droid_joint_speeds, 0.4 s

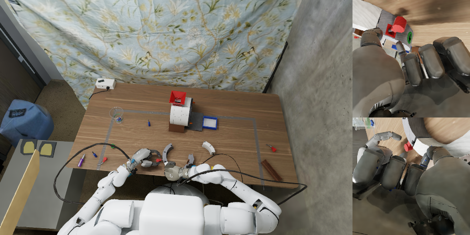R joints -48 -50 -44 -135 -113 44 1, 335 49 51, 70 13 -71, 16 -99 -2, 0, tips -27 -168 227, -27 -172 226, -9 -152 134, 12 -153 130, 32 -157 124. L joints 85 48 8 -107 19 -22 6, 386 129 56, 5 -69 -72, 100 0 7, 33, tips -55 147 228, -54 190 229, -23 155 128, -2 156 126, 18 164 119. Camera -106 5 1329, 54 2 -84, 6 -100 1

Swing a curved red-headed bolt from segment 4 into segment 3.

[0.00, 0.00, 0.00, 0.00, 0.00, 0.00, 0.00, 1.00, 0.000, 0.000, 0.000, 0.000, 0.000, 0.000, 0.000, 0.000, 0.000, 0.000, 0.000, 0.000, 0.000, 0.000, 0.000, -0.29, 0.18, 0.09, 0.11, 0.38, -0.31, -0.02, 0.54, -0.003, -0.007, 0.001, -0.004, 0.010, 0.002, 0.000, 0.000, 0.000, 0.000, 0.000, 0.000, 0.000, 0.000, 0.000]
